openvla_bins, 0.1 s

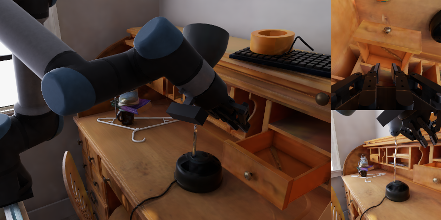R 166 31 622, 65 55 53, -56 -12 82, 22. Camera 622, 0 -91 -41

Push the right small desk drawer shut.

128 135 134 132 128 131 65
